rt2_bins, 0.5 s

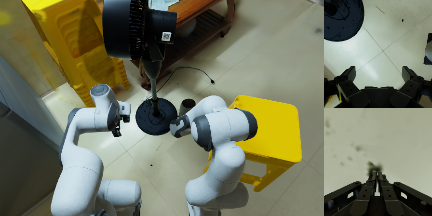R 433 -134 23, -2 1 -100, -98 18 2, 4. L 325 223 309, -1 -3 -100, -100 -4 1, 85. Camera -106 -16 1243, 50 2 -86, 0 -100 -2

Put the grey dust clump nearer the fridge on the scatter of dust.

0 128 128 128 128 128 128 196 128 128 128 128 128 128 0
